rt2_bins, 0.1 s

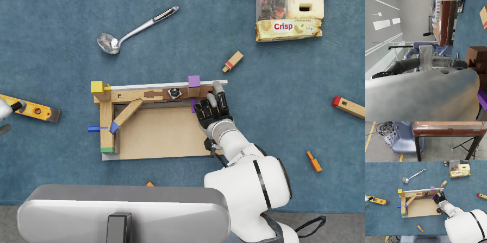R 469 -124 182, 100 4 -1, -1 1 -100, 22, tips 4 99 116, -9 120 146, -17 78 93, -35 75 87, -51 83 81. L 374 367 213, -1 -28 -96, 74 -64 18, 40, tips -1 87 125, 19 123 151, 18 81 75, 34 84 74, 51 87 68. Camera 226 -42 1136, 15 0 -99, 0 -100 0

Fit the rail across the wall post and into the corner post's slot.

0 128 129 128 128 128 128 255 128 128 128 128 128 128 128 128 128 128 128 128 128 128 128 128 128 128 128 128 128 148 128 128 128 128 128 128 128 128 128 128 128 128 128 128 128
